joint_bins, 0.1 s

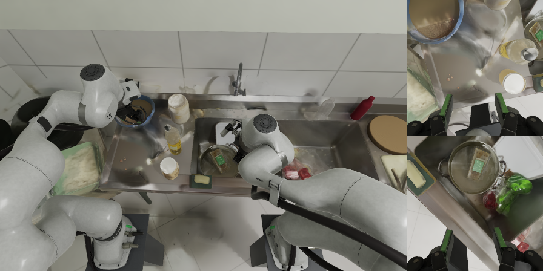R joints 30 -45 10 -168 5 135 -14, 277 -181 231, 20 7 -98, 76 -64 11, 62. L joints -6 -40 -9 -149 -4 122 4, 382 283 342, 21 -1 -98, -23 -97 -4, 65. Camera -183 -40 1129, 53 2 -85, 1 -100 -2

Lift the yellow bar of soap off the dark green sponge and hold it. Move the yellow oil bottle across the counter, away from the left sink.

132 138 131 132 129 131 125 174 127 133 126 132 128 126 127 185
